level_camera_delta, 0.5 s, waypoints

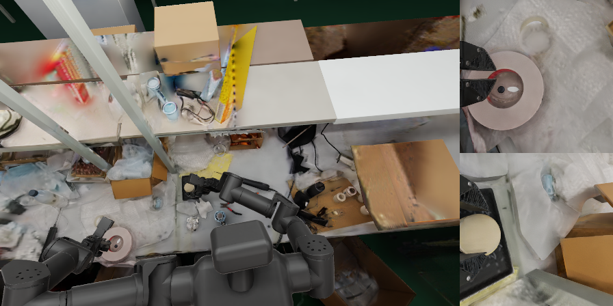R -244 1248 362, -70 71 12, 16 0 99, 54. L -599 1150 73, -20 96 19, 89 26 -38, 13. Camera 1289, -2 91 42, 100 2 0

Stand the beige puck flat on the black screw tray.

R503486500500501501527 L500500500500500500501
